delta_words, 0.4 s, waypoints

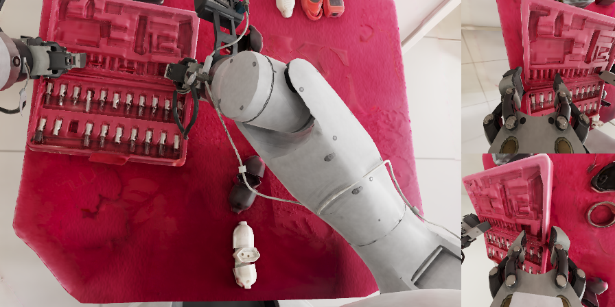R 33 643 299, -37 81 45, 91 42 0, 46. L -154 643 312, 30 83 47, 95 -30 -8, 58. Camera 707, 16 95 26, 99 -17 0

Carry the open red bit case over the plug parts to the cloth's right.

R right 29 up 43 away 1 tipaway 1 ccw 2 tipleft 1 close 2 L right 54 up 38 near 1 tipaway 1 cw 1 tipright 1 close 3
